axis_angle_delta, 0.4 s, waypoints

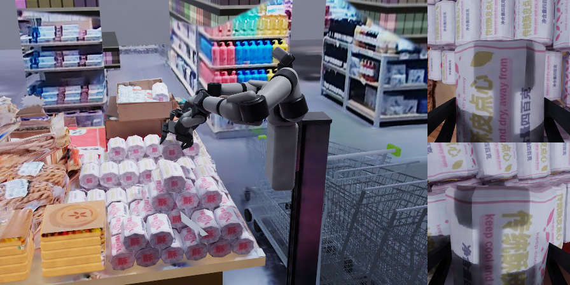R 387 -262 236, 43 20 -88, 90 -5 43, 89. L 431 11 267, 44 -36 -82, -90 -11 -43, 80. Camera 457 1796 928, -10 -93 -34, -99 11 0

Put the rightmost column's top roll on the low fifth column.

right position: -0.1 0.0 0.2; rotation: -0.88 0.06 -0.47 0.6; gripper: 6.8
left position: 8.4 -8.1 -0.1; rotation: -0.69 -0.31 -0.65 0.8; gripper: 6.9
